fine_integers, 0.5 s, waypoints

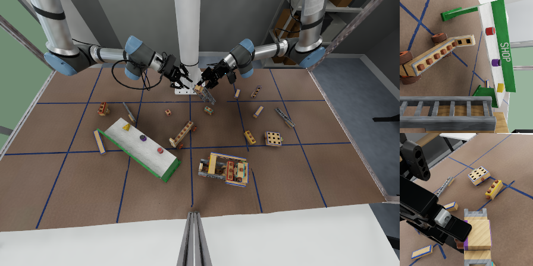R 307 -5 286, 13 79 -60, 78 -45 -43, 41. L 323 65 281, 39 -77 -50, 20 -46 86, 63. Camera 857 1 809, -41 7 -91, 6 100 5
30664,-453,28641,-20917,-9429,-6321,4126,32334,6457,28065,20597,4600,2921,6326

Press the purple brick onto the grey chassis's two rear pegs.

30270,-5103,31797,-20899,-9419,-6342,4135,32333,6473,28065,20592,4605,2917,2406
